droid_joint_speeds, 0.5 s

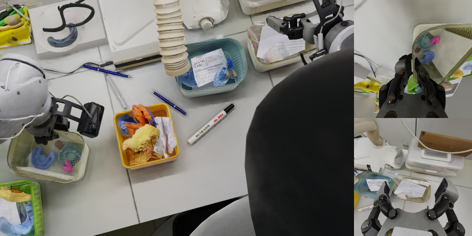R joints -89 -79 93 -125 -77 -3 63, 461 -252 192, 81 10 -58, 13 -99 1, 121. L joints -21 -54 58 -86 58 -47 -6, 387 316 65, -11 5 -99, -89 44 13, 2. Camera 152 102 946, 20 -6 -98, -30 -95 0

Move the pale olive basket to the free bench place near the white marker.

[0.00, 0.00, 0.00, 0.00, 0.00, 0.00, 0.00, 0.00, -0.40, -0.04, 0.18, -0.20, -0.18, -0.08, 0.03, 1.00]
